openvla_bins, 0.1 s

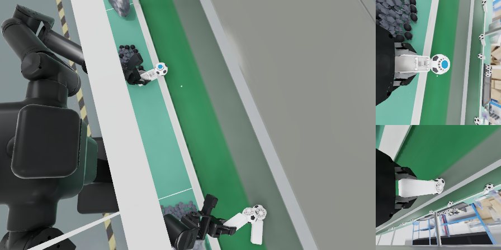R 182 444 953, 82 26 51, 49 14 -86, 48. L -223 -257 1169, 57 -8 82, 45 87 -22, 48. Camera 1158, 0 -26 -97

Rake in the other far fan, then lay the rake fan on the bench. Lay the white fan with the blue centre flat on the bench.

148 141 120 107 122 120 64 119 148 125 127 128 134 64
